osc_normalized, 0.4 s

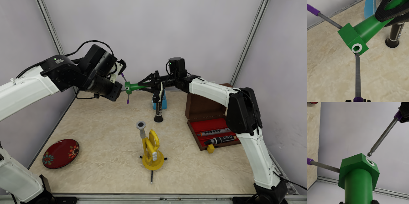R 411 62 275, -13 98 -12, -19 9 98, 26. L 308 152 318, 70 -20 -68, -43 -89 -18, 9. Camera -170 7 659, 77 0 -64, 0 -100 0

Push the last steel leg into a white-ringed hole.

[0.000, 0.000, 0.000, 0.000, 0.000, 0.000, 0.67, 0.001, 0.005, -0.006, 0.000, 0.000, 0.000, 0.93]
